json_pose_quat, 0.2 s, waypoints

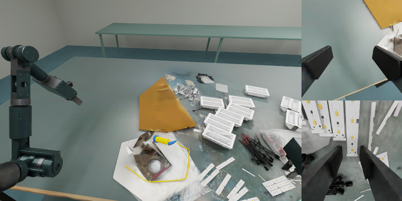R 435 -634 12, 0 0 -100, -99 15 0, 30. L 640 373 272, 38 -20 -90, -48 -88 0, 72. Base. Camera 102 1 682, 79 1 -61, 1 -100 0
{"right": {"position": [0.435, -0.634, 0.012], "rotation": [0.001, 0.652, -0.758, -0.001], "gripper": 0.030}, "left": {"position": [0.640, 0.373, 0.272], "rotation": [0.053, 0.946, -0.240, 0.213], "gripper": 0.072}, "base": [0.000, 0.000, 0.000]}

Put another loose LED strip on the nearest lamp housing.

{"right": {"position": [0.436, -0.634, 0.012], "rotation": [0.001, 0.652, -0.758, -0.002]}, "left": {"gripper": 0.071}, "base": [0.000, 0.000, -0.001]}
